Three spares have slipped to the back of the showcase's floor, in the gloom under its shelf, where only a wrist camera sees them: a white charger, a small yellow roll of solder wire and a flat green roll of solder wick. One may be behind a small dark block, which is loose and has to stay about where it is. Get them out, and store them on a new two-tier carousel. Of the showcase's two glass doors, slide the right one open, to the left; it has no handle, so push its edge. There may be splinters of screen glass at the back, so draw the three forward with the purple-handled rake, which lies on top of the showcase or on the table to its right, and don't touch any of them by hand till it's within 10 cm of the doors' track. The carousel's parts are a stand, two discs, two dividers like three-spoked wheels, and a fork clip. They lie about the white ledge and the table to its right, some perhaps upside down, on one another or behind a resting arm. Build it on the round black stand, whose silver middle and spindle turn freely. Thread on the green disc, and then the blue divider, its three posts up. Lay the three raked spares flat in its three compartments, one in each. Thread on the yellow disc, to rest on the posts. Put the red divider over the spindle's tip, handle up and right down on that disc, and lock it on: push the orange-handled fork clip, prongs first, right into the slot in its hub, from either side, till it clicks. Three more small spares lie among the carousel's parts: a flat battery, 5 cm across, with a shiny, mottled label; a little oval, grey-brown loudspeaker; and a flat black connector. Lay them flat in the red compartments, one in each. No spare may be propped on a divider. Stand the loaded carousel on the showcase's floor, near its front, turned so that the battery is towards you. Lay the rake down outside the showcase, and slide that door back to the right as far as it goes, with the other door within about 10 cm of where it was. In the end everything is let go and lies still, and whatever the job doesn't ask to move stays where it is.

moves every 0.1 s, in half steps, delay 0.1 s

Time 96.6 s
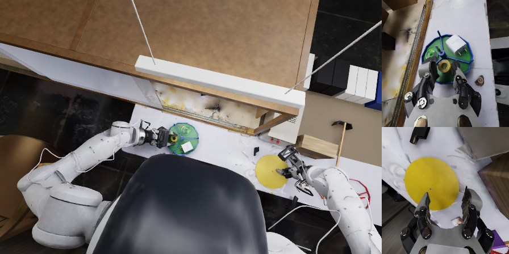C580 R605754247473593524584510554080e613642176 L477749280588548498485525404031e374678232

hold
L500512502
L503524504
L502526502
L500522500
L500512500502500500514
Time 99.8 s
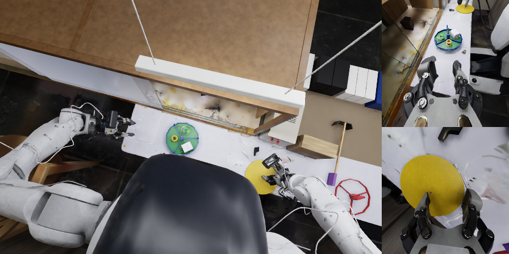C580 R589760239474593525584509554080e612641174 L433729288593537495495501400037e359652236

R454500474 L498500498
R467500482
R485482492
R495462497
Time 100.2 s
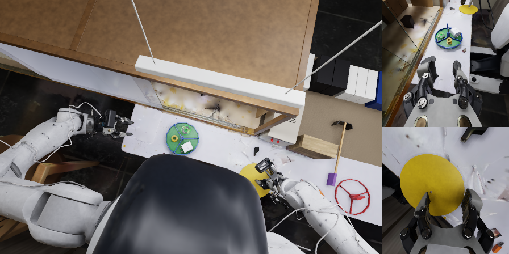C580 R581760234473593524584510554080e612639173 L432729288593538496495501400037e358649237

R496460501500504502500
R492468503505508503500
R477480495512528516460 Le500490512
R466488488518546528460 Le500490512
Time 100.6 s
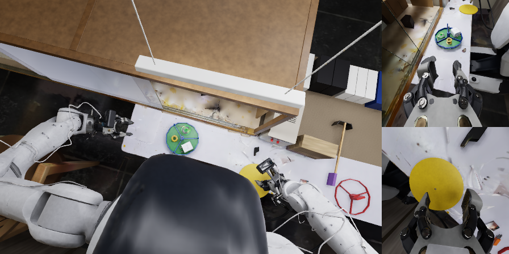C580 R579752236471590532588513546068e612633170 L432729289593538496495501400037e358649238

R458500471517556536466
R454502470520560540486
R457502465518562540495
R459504465516562540500
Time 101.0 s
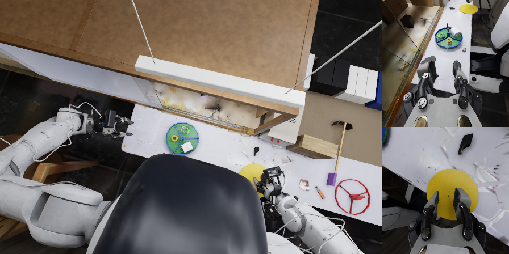C580 R572751233467576556594531514035e611632169 L431729288592538495495501400037e358648239

R465504462517562538500
R464502460519560538500
R466504458520562540500
R468506456520562540500
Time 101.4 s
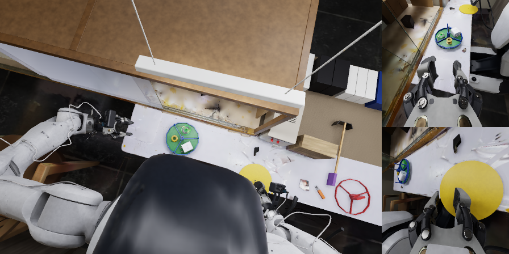C580 R566749228480556580580557480035e611642171 L431729288592538495495501400037e358648239

R469508454518562540500 Le501492510
R471510451516560540500e463594477 Le501492510
R475512451516560542500e454584462
R481512446514562545500
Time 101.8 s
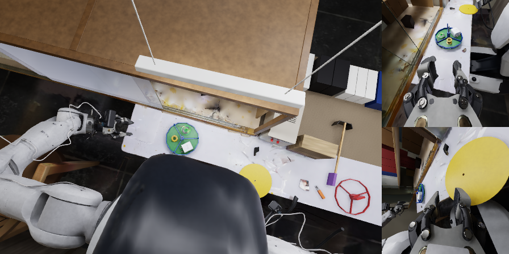C580 R561749221506541591545580461035e606660169 L431729288593538495495501400037e358647240

R480512444514562543500
R482510444514562541500
R490510439511562537500
R495510434511560533500
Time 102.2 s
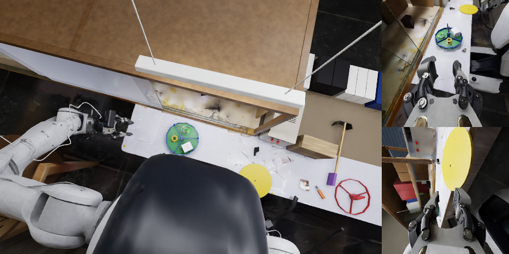C580 R558751212534536587500592461035e593672156 L432729288593538495495501400037e358647240

R498506458507538519500
R501506478501518508500
R506508499500506502500e474494473
R506514503e472494472
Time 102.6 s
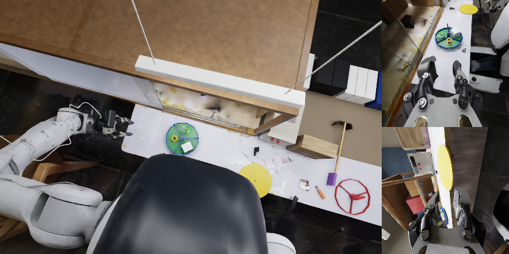C580 R558752206548538579480592468035e582673144 L432729288593538495495501400037e358647240

R515524508
R517532518
R511518519e485508496 Le501494510
R503504510e486500490 Le501494510
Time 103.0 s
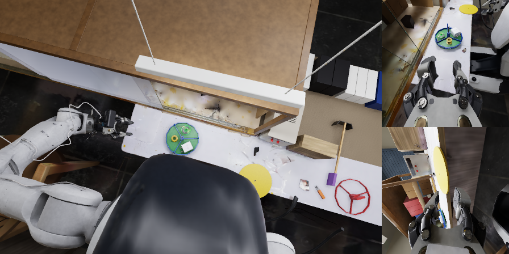C580 R560757208549538578480592467035e579673142 L432729288593538496495501400037e358647240

R501502496
hold
hold
hold
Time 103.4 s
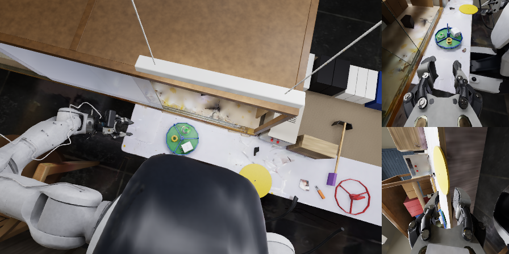C580 R560757208549538578480592468035e578673141 L432729288593538495495501400037e358646241

R508506513
R514512526
R519512536e487506496
R519512534e483504492
R521512523
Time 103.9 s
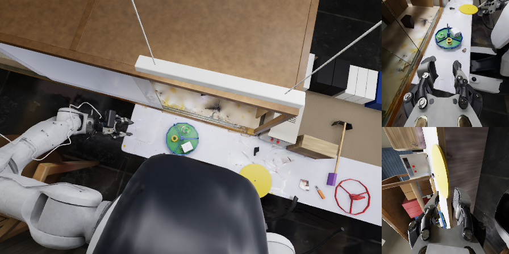C580 R562759213548538579479592468035e577674142 L432729288593538495495501400037e358646241

R517512524
R511504519502502500466
R505500509502500498466
R502500502500500500479
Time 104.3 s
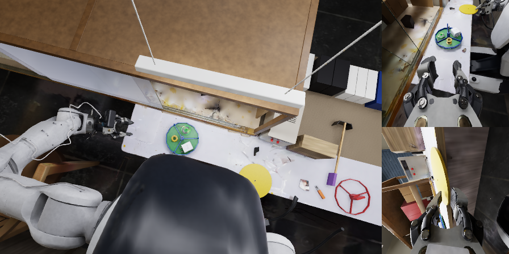C580 R565761217549538578480592468013e577675142 L432729288593538495495501400037e358646241

R502500502500500500488
R500500502500500500488
R500500502500500500488
R501476506502492498490
R502452512506484497490
